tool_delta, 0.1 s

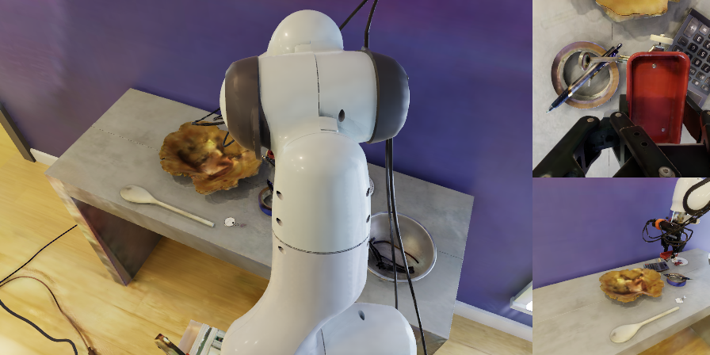R 50 862 777, -2 100 1, 37 0 93, 51. Camera 988, 0 78 63, 100 1 0

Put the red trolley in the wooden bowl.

R590502509501498505460
